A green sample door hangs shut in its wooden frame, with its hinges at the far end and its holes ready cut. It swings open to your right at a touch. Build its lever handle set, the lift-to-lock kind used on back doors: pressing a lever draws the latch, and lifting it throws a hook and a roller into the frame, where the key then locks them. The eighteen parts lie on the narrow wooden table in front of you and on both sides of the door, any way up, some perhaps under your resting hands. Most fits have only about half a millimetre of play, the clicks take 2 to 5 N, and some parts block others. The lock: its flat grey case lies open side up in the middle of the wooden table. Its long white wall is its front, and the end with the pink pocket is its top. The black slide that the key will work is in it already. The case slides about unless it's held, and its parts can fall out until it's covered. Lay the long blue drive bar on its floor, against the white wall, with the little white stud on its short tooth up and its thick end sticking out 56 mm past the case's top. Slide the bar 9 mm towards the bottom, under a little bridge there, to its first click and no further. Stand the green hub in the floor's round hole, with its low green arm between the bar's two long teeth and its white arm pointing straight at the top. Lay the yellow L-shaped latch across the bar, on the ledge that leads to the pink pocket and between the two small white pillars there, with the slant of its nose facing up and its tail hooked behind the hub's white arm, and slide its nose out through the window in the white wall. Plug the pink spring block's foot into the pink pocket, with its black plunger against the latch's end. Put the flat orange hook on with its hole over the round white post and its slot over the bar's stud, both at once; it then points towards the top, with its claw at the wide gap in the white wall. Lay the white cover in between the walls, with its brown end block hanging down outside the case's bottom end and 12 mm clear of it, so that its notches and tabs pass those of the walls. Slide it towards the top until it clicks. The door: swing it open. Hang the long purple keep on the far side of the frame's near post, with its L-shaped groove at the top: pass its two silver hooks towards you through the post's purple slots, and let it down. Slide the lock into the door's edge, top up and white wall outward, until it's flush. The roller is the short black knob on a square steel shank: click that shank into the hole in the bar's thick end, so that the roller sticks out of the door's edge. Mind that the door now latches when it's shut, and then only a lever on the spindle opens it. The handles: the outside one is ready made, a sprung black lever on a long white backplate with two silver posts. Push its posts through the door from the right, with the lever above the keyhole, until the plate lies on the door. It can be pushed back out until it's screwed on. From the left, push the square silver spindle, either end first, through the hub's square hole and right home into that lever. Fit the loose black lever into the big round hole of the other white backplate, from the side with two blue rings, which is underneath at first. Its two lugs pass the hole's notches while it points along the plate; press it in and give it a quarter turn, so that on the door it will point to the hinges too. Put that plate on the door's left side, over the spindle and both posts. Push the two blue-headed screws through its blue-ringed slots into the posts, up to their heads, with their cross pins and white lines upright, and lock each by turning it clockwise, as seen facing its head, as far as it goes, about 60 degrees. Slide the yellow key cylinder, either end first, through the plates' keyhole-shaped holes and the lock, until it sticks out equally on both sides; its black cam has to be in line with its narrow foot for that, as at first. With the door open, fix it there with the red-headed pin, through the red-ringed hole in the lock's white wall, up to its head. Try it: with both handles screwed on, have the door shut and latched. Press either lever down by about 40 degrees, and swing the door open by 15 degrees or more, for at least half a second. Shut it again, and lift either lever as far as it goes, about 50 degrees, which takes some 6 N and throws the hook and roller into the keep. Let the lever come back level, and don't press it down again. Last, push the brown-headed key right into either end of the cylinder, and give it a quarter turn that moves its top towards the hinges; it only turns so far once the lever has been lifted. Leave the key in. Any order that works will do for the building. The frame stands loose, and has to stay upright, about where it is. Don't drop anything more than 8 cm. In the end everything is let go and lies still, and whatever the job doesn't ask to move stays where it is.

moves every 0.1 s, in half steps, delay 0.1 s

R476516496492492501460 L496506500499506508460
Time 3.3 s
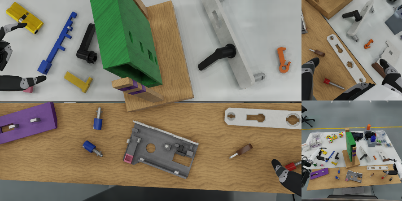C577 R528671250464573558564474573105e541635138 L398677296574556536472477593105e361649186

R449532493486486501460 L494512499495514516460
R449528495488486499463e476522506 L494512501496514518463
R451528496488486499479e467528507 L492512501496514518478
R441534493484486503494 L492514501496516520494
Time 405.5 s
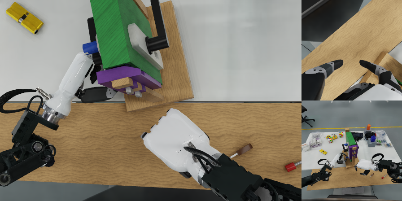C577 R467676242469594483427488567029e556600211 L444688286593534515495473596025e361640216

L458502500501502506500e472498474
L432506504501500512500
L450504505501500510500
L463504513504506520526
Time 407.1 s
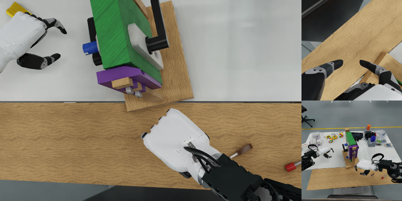C577 R467676242469594483427488567029e556600211 L405695304540592506541477588048e351619227

L447504537505510536500
L449504537507510535500
L449504535507510535500
L449508535507510535500
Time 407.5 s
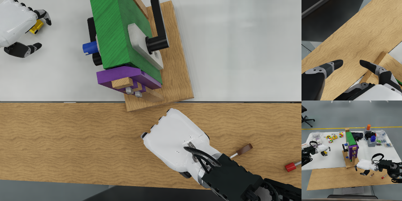C577 R467676242469594483427488567029e556600211 L394697311515599508553486583048e353615231

L455508532505508532500
L470506521504506522500
L483514514503504512500
L491524511
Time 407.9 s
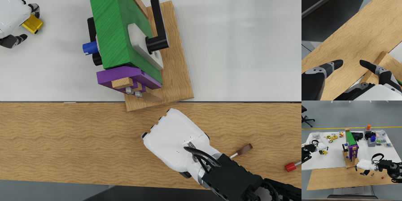C577 R467676242469594483427488567029e556600211 L387700315499599510559492581048e357615234

L493526507500502504500
L490522505
L492518503
L494516503500500504500
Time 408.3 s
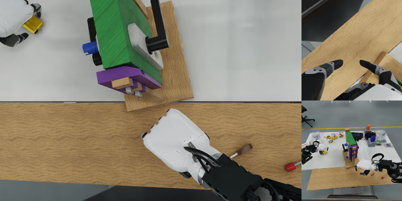C577 R467676242469594483427488567029e556600211 L385704317497599511560493580048e361619235

L496514502
L496514502
L494514503
L496510502500500502500
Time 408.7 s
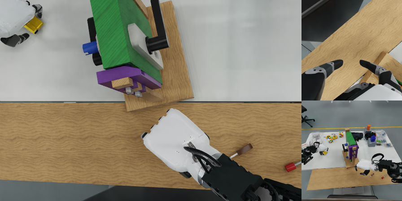C577 R467676242469594483427488567029e556600211 L385707317496599511560494580048e364621236

hold
hold
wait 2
L498508502
L496514502
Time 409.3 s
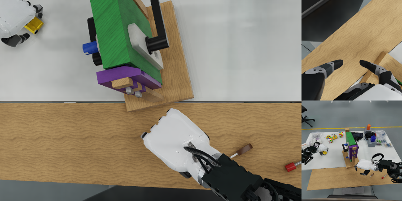C577 R467676242469594483427488567029e556600211 L384708318495599511560494580048e366623236

L498514500
L498512502
L498512504
L498514502
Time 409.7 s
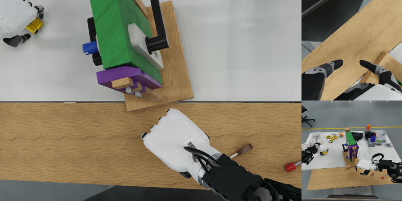C577 R467676242469594483427488567029e556600211 L384711318495599511560495580048e372626236

L496510502
L498504500500500500485
L498502502500500500485
L500502500498500500460
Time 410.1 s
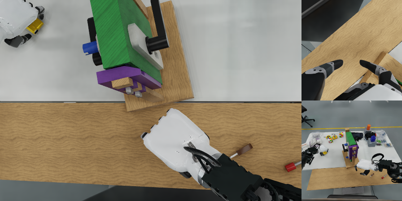C577 R467676242469594483427488567029e556600211 L383712318494599511560495580039e377629236

L500502500498500498465
L500502500500500498468
L500502500500500498468
L500502500498500500468
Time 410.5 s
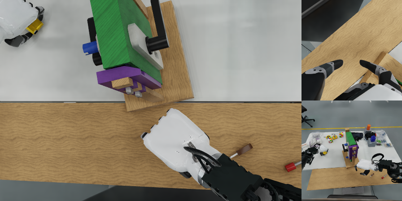C577 R467676242469594483427488567029e556600211 L383712318494599511560494580038e377629236

hold
hold
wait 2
L504472496498500500490
L505442491496498498490
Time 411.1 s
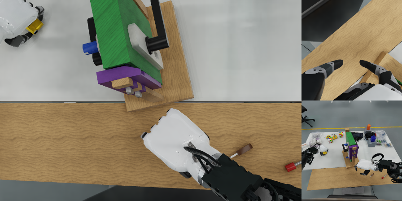C577 R467676242469594483427488567029e556600211 L383712318494599510559496581038e373626236

L505442491e407432496
L522452474489496493490e435446494
L536468455479488488490
L531476469485490489490
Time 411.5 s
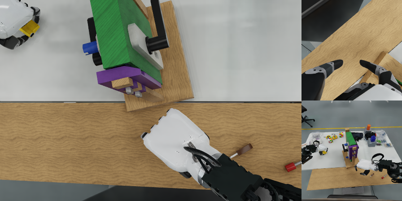C577 R467676242469594483427488567029e556600211 L387703312498600500554501584038e359616235

L529480467485492489490
L534480455479486486490
L527482469485490489490
L529484469485492489490
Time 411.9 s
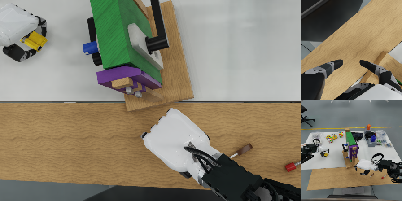C577 R467676242469594483427488567029e556600211 L393700304507599487549508587038e354612234

L534482455477486488490
L527484467483490491490
L527484469485490489490
L534482455479486486490
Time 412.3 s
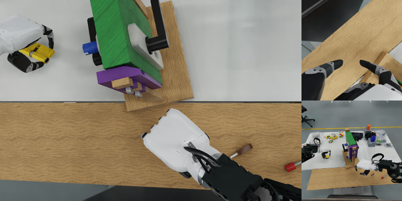C577 R467676242469594483427488567030e556600211 L399698295517595474542517589038e352611232

L525488466485492491490
L525488468485490491490
L534484455477486486490
L527488465483492490490
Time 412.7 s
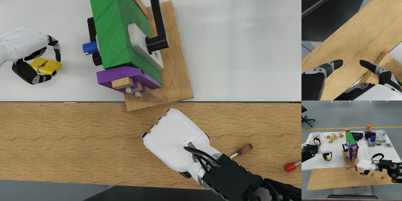C577 R467676242469594483427488567030e556600211 L406695286528588461536528589038e350610231

L525488466485490491490
L534486453477486488490
L525490464483492491490
L523488466485490491490
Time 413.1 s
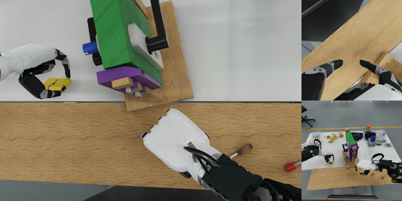C577 R467676242469594483427488567030e556600211 L412693278537580452532537587038e349611230

L534484453477486486490
L527490463483492490490
L523490466483490491490
L532486453477486488490
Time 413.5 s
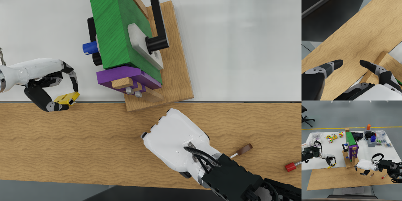C577 R467676242469594483427488567030e556600211 L417690270548569445528547584038e348612228

L525490464485492491490
L525490464485490491490
L534484453477486486490
L525490462483492490490
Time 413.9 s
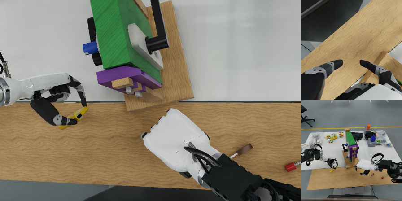C577 R467676242469594483427488567030e556601211 L424688261558555440526558578038e346613226

R471492495 L521492470485492493490
R443484491 L527488463481488490490
R430478486 L528488459481490490490
R430478486 L526490459481490492490
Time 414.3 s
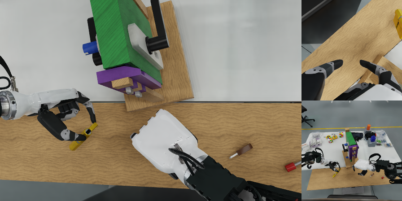C577 R459674241469594484427488568030e552602215 L429686253566543438524565572038e345614225

R427478489500498502500 L530488457481488490490
R431480488 L526490459483490490490
R432488498 L512496479491494495490
R435494510 L504498496
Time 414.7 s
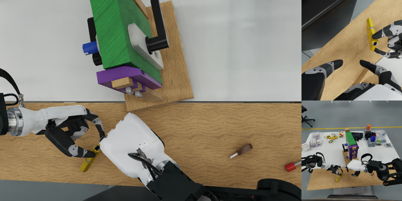C577 R446671240469594484428488568030e543605221 L434685246572532439524571566038e345615223

R443496513 Le501486510
R461496508 Le503484512
R472508505
R480518506
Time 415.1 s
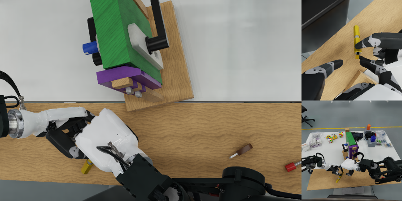C577 R437671243469594484427487567030e536608226 L434684246573532439524571566038e345614224

R484520501
R488516501500498498500
R490514501
R492512501
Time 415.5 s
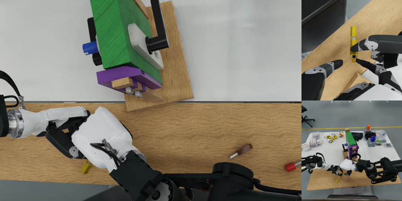C577 R435674243470594484427488567030e533610226 L434684246573532439524571566038e345614224

R492510501 Le503488510
R492510501 Le503486510
R492510501
R494510501
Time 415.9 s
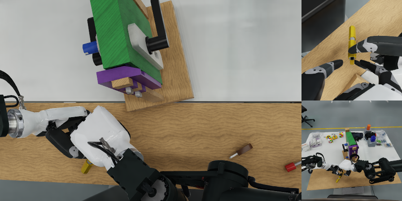C577 R434676244470594484426488567030e531611227 L434684246573532439524571566038e345612225

R496506500
hold
hold
hold
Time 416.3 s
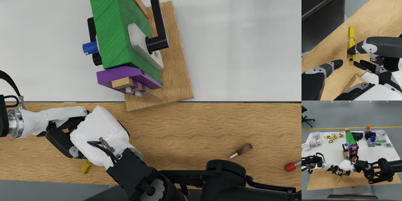C577 R433677244470594483426488567030e530611227 L434684246573532439524571566038e345612225

hold
hold
R498508496
R495516494502502500500
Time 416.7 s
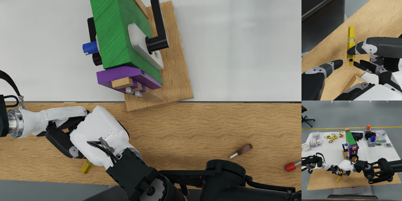C577 R433678243470594484426488566030e530612227 L434684246573532439524571566038e345612225

R493516495
R494514497
R496512498502500498500
R498510496
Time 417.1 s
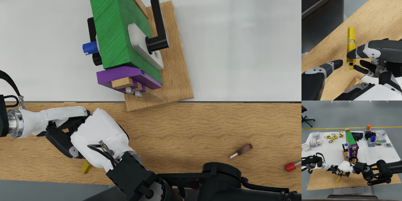C577 R432681243471594485427488567030e529614226 L434684246573532439524571566038e345612225

R496510496
R498510498502502500500
R498508498502502500482
R498504496500500500482
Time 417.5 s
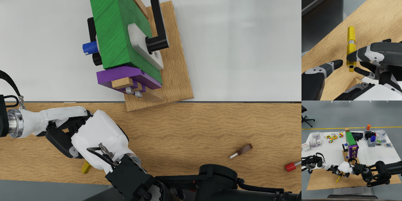C577 R432682242471595486427487567026e528615226 L434684246573532439524571566038e345612225

R500502498498500500478
R500502500500500500486
R500500500500500500488
R500500500500500500488
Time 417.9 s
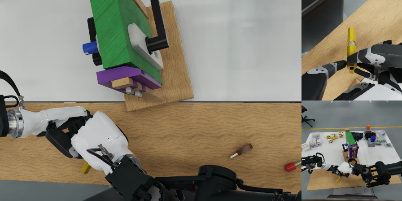C577 R432683242471595486427487567017e527615226 L434684246573532439523571566038e345612225

R500500500500500500488
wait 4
L500500500500500500524
L500500500500500500524
L500500500500500500518
L500500500498500500505
hold
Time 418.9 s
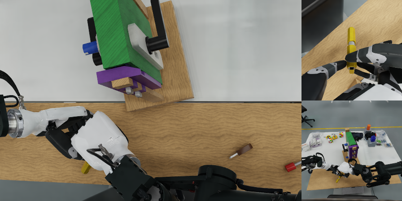C577 R432683242471595486427487567017e527615226 L434684246573531439524572566049e345612225

hold
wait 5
L496500502
L494498503
L491496509
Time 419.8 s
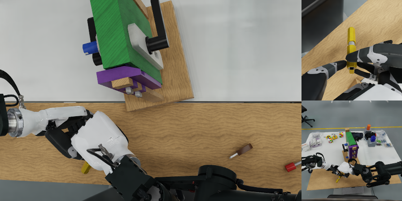C577 R432683242471595486427487567017e527615226 L434684247573532439523572565049e345612225

L489494513
L472482529
L457472540
L469480533
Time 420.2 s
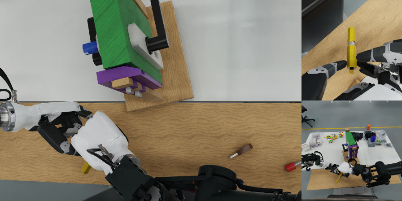C577 R432683242471595486427487567017e528615226 L428681251572531438524572565049e344609225

R530502499496502498490 L472472525
R560504501494502497490 L466458523
R579506503494502497490e566486474 L459452530
R553502503e544494480 L476470518
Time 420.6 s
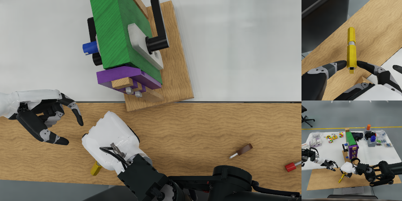C577 R440683242472594483427490567017e534613224 L422674256573531439524572565049e342605224

R553504503494502499490 L491490509
R562502498492500497490
R579506505493504495490
R551500505 Le503488506
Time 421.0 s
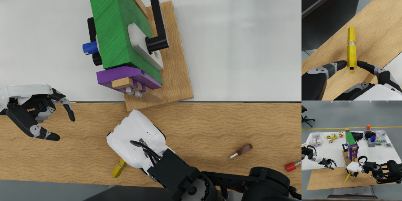C577 R452684241473594479427495568017e543610220 L421672257573531439524572565049e341603224

R551500505496502498490 Le503488506
R560500501494500499490
R579504505494504497490
R551502505
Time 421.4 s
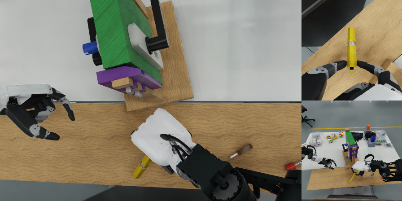C577 R464685241474593475427498569017e550606216 L421672257573531439524572565049e341602224

R549500514494506501490
R560498517492506503490
R579500527492510503490
R550500518494506501490
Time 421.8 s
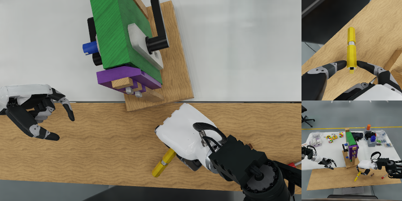C577 R474684244471591471430500571017e556603211 L420672257573532439523572565049e341602224

R543498530494510505490
R544490544491514513490e514504481
R555494555491518513490e514506481
R545498552487520515490
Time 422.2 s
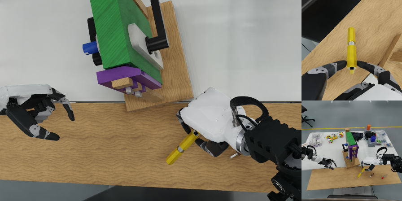C577 R483683252462587468436500577017e558602208 L420672257573532439524572565049e341602224

R534492563490522519490
R521492550493516515490
R515494549491516515490
R510488561490520521490
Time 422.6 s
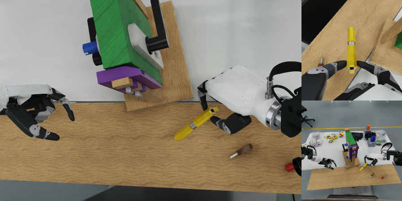C577 R488681263447579468447498585017e557605208 L420672257573532439524572565049e341602224

R509492549493516517490
R506494548493516517490
R508488562492520521490
R507492550493514515490
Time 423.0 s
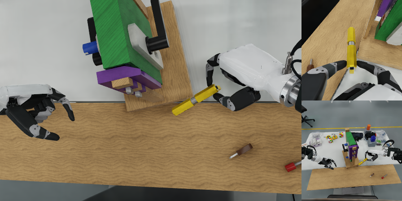C577 R491678276433569473460497592017e554609211 L420672257573532439524572565049e341602224

R504492546493514515490
R505486560492520521490
R505492550493516517490 Le503492506
R500496540493512515490e469532513 Le503492506
